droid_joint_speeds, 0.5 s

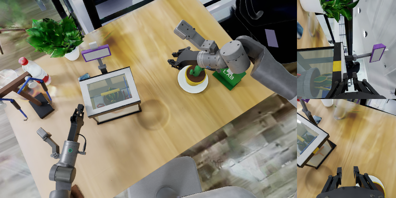R joints 85 50 -85 -96 87 47 0, 547 -77 309, 49 51 -71, 72 -69 0, 26. L joints 25 38 -4 -99 -123 16 -16, 461 303 195, 95 -32 -1, 0 -1 100, 10. Camera 177 83 1025, 31 -6 -95, -18 -98 0

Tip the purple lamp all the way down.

[0.00, 0.00, 0.00, 0.00, 0.00, 0.00, 0.00, 0.64, -0.30, 0.31, 0.04, 0.12, 0.28, 0.20, -0.10, 1.00]
